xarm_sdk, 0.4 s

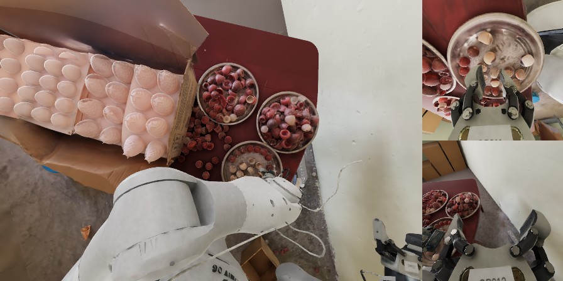R 456 -350 297, 92 25 -29, 25 -97 -2, 126. L 350 -71 70, 4 -16 -99, -100 -2 -4, 34. Camera 389 200 704, -3 -2 -100, 53 -85 0
right.set_servo_cartesian([455.5, -350.1, 297.4, -176.6, -73.0, 11.4])
right.set_gripper_position(850)
left.set_servo_cartesian([349.8, -71.5, 69.6, -177.6, -9.5, -89.4])
left.set_gripper_position(227)

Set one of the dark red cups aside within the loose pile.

left.set_servo_cartesian([356.7, -50.9, 72.6, -176.7, -8.2, -86.5])
left.set_gripper_position(225)
